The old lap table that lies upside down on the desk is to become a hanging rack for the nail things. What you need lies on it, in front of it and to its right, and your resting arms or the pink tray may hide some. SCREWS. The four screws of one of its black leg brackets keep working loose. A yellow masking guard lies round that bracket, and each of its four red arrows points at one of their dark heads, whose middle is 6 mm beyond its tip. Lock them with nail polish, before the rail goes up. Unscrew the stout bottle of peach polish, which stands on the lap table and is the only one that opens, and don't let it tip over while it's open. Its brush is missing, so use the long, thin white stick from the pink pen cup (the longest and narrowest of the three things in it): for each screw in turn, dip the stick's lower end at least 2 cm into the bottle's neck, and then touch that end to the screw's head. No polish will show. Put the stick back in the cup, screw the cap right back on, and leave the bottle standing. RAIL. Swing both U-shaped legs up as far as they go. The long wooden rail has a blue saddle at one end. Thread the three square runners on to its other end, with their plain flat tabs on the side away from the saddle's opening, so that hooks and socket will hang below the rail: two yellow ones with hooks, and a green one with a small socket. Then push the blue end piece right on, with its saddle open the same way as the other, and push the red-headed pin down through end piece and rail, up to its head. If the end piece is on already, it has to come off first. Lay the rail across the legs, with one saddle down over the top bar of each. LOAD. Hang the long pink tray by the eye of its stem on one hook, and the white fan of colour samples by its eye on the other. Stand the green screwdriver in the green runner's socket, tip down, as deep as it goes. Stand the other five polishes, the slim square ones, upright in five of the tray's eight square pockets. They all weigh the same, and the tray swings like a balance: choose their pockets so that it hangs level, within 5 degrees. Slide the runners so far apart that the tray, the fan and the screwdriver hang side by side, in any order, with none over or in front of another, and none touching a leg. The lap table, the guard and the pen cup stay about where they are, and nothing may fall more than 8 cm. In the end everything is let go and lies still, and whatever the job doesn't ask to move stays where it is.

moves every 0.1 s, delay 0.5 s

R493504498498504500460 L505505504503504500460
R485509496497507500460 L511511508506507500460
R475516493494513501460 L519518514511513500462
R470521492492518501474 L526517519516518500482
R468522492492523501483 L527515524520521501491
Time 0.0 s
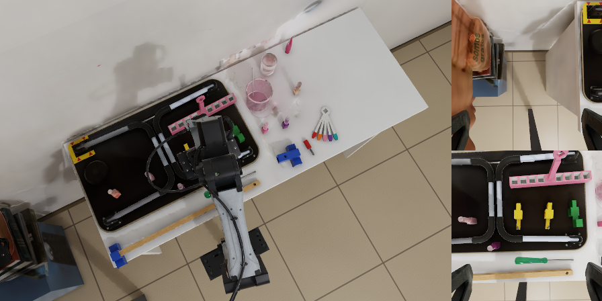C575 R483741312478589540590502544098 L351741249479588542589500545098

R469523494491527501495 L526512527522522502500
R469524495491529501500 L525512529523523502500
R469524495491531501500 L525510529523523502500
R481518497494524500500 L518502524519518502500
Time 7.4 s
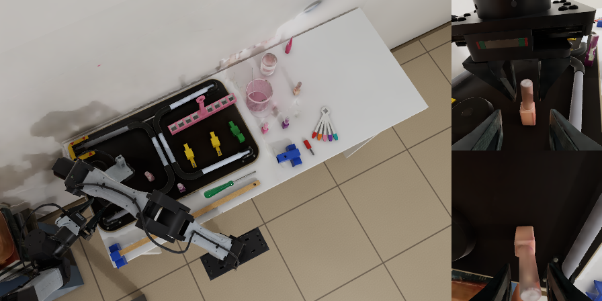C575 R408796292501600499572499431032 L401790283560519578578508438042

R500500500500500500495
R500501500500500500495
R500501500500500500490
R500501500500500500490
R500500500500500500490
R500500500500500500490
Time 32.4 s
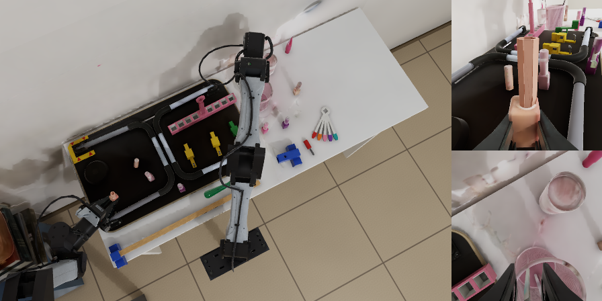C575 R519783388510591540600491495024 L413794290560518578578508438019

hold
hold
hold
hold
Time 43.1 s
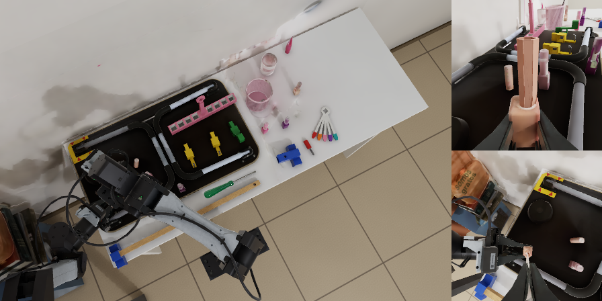C575 R419747292441578523554516583002 L413794290560518578578508438019

R501503499
R501504499
R501506499
R501508499
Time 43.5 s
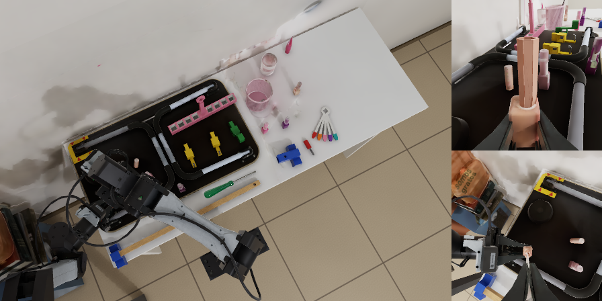C575 R419747292441578523554516583002 L413794290560518578578508438019

R500509499
R499508499
R498506499
R498506499
R499503499
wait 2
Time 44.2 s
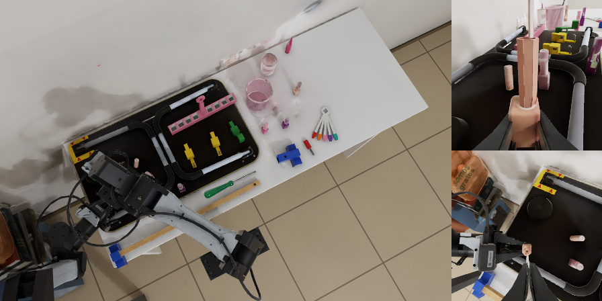C575 R419749292443579522554516583002 L413794290560518578578508438019

hold
R499503499
R499505499
R499506498
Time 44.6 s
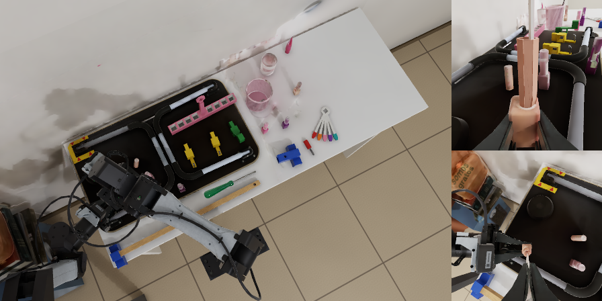C575 R419751292443579522554515583002 L413794290560518578578508438019

R499505499
R499504499
R499504499
R499502499
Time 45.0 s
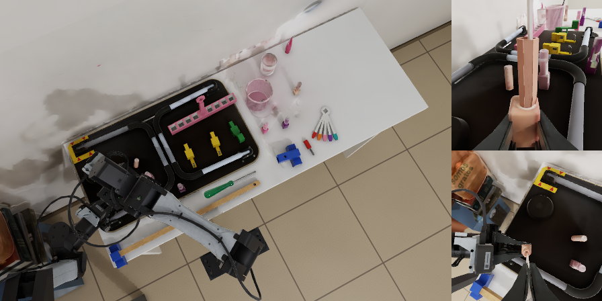C575 R418752292443579522553515583002 L413794290560518578578508438019

hold
R501497500
R501496500
R501496500
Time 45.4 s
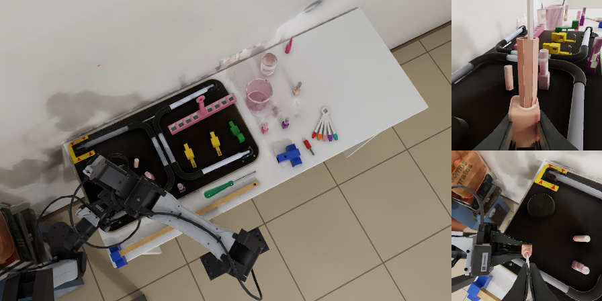C575 R418756291443579522553515584002 L413794290560518578578508438019

R501497500
R501498500
hold
hold
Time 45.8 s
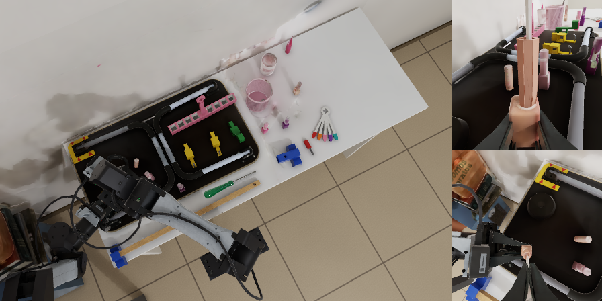C575 R418756291443579522553515584002 L413794290560518578578508438019

hold
R502490502
R504480503499501500499
R506470504
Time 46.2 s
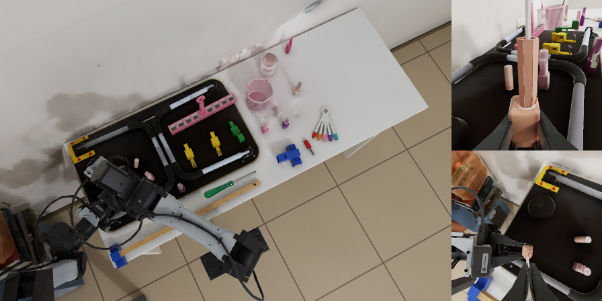C575 R418755291442578523553516583002 L413794290560518578578508438019

R507466505
R499479511498501498499
R490492516497501496499
R479509521496501495499
R473517525497501495499
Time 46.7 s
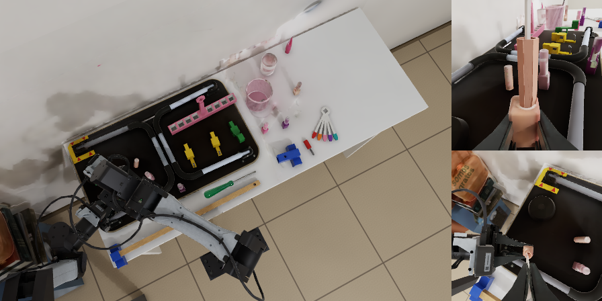C575 R418748292440576525554515583002 L413794290560518578578508438019

R471517527498501497499
R470516530500502499499
R470514534501503501499
R469515536502504502499
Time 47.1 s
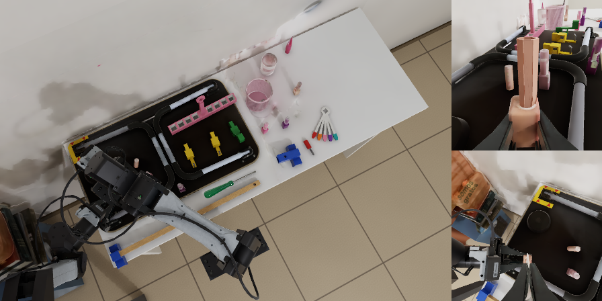C575 R414742297441576526556515582002 L412794290560518578578508438019

R477510528502503502499
R477512528502504502499
R476513531503504503499
R473516537503505503499
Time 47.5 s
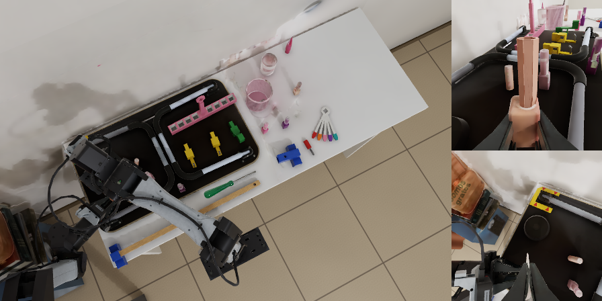C575 R406748303443578526557515581002 L412794290560518578578508438019

R471521540503506502499
R471522541503506502499
R475517535503506503499
R476517535503506503499
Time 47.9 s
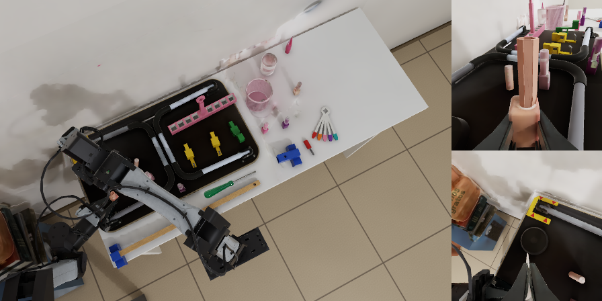C575 R399752310442577528559515579002 L412794290560518578578508438019

R477517535503506503499
R482512530502504502499
R492516524502504501499
R500518519501503501499
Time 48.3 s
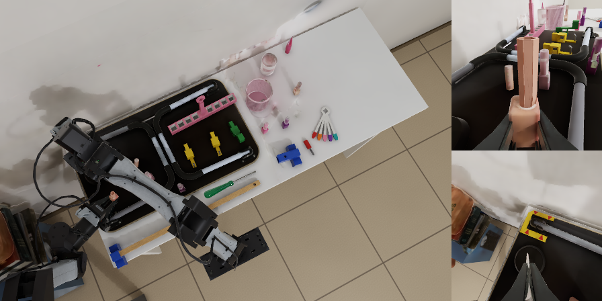C575 R390760321443575532563514577002 L412794290560518578578508438019

R506518513501503501499
R511518509
R509512507
R505500507503501503499
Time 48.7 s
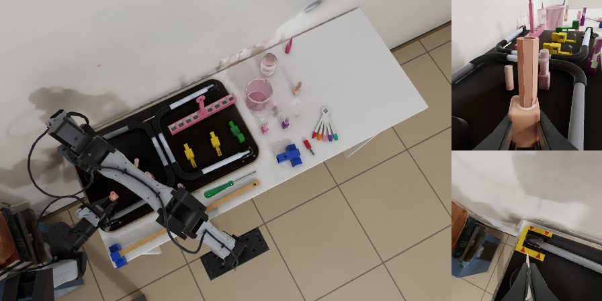C575 R386763327443574535565514575002 L412794290560518578578508438019

R500493508504501505499
R500494507504501504499
R501497507503501503499
R501499506502501502499
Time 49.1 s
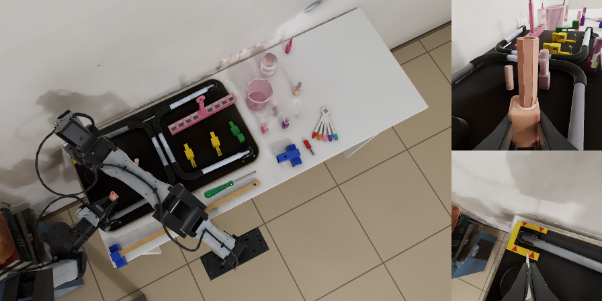C575 R388774328446577535567514573002 L412794290560518578578508438019

R501500506502501502499
R502499506
R502498505
R502494505
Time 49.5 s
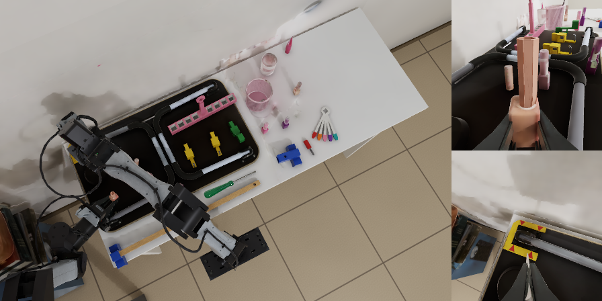C575 R388775328444575536566514574002 L413794290560518578578508438019

R502492506
R502492506
R502492505
R502493505
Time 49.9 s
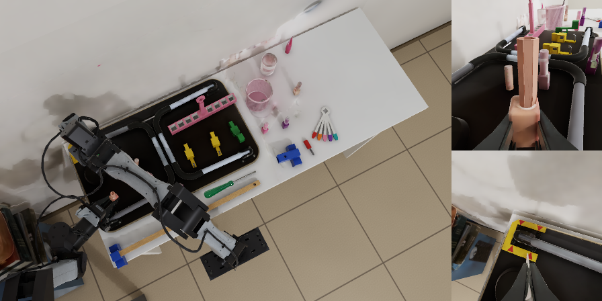C575 R388777328444575536566514574002 L413794290560518578578508438019

R502493504
R501495503
R500497501
hold
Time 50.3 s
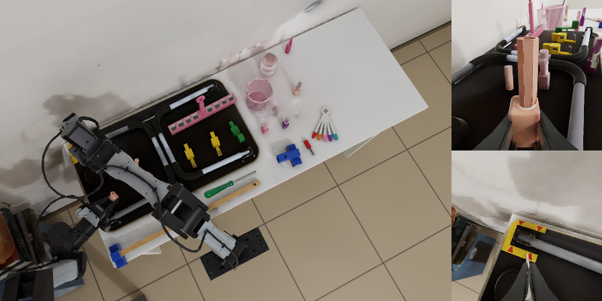C575 R388777329444574537566514573002 L413794290560518578578508438019

hold
hold
R499503501
R498507502
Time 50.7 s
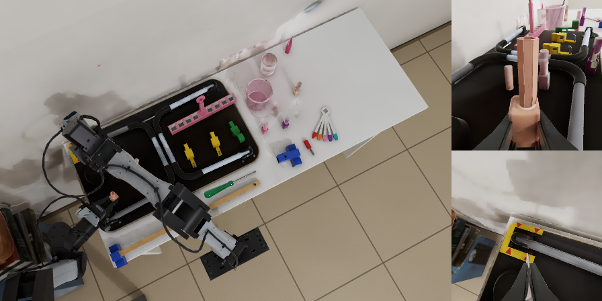C575 R389775330444573538567514573002 L413794290560518578578508438019

R498511503
R498515503
R499518503
R500519501
R500520501498499498499
R501522500498499497499
R501522500498499497499
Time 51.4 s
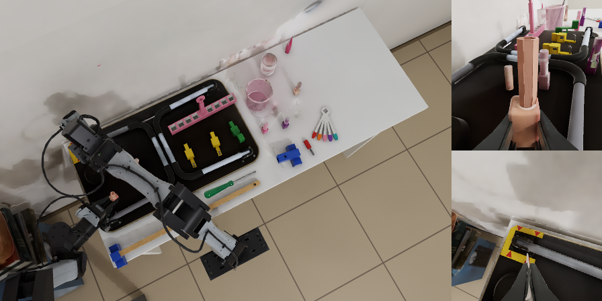C575 R388774330442572539567514573002 L413794290560518578578508438019

R501523499498499497499
R501523499498499497499
R501523499498499497499
R500522499498499497499
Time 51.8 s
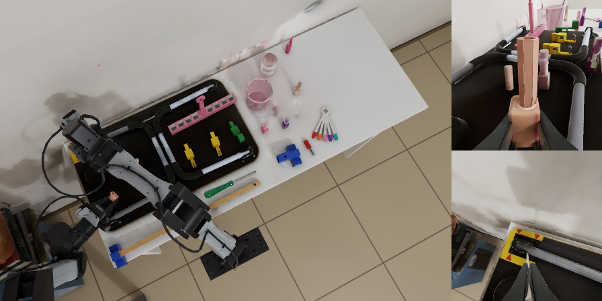C575 R388775331442571540567514573002 L413794290560518578578508438019

R500521499498499497499
R500522499498499497499
R501522499498499497499
R501522499498499496499
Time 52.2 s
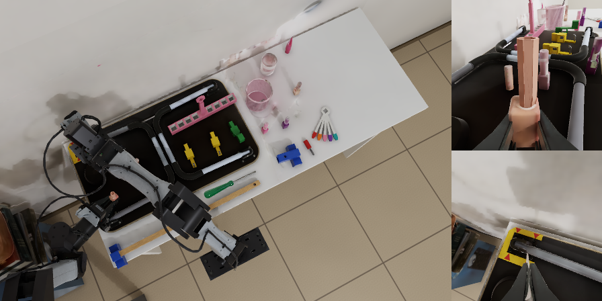C575 R388776331442571540567514573002 L413794290560518578578508438019

R501521499497499496499
R501519499498499497499
R501519499498499497499
R501519499498499497499
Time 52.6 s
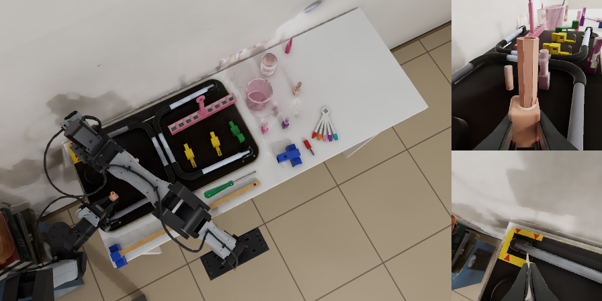C575 R388777331441570540567514573002 L413794290560518578578508438019

R501518499498499497499
R500516499498499497499
R500514499498499497499
R500509499
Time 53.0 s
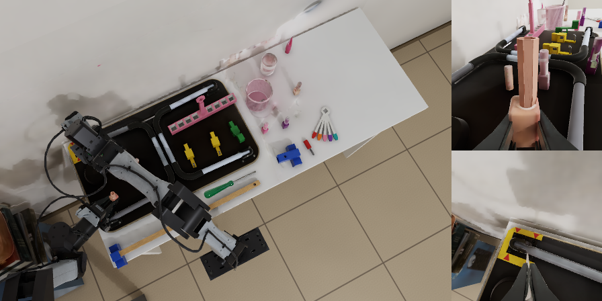C575 R388778331441571540567514573002 L413794290560518578578508438019

R501503499
R501503499
R501502500
R501503500
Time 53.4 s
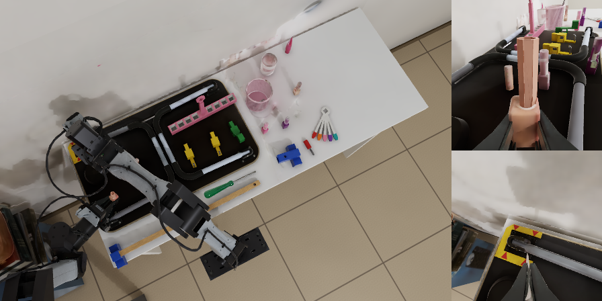C575 R388781331443572539567514573002 L413794290560518578578508438019

R501502500
R501502500
R501502500
R501502500
R501502500
R501502499
R501502499
R501491499
R501480499
